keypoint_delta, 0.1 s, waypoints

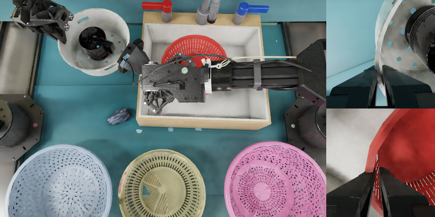R 37 563 225, 27 92 30, 58 -40 71, 2. L -277 531 356, 25 97 -6, 94 -25 -24, 2. Camera 677, 0 96 28, 100 0 0

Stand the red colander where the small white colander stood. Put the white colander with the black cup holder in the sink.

R489477466492499513482503510 L509450507495502500503499498
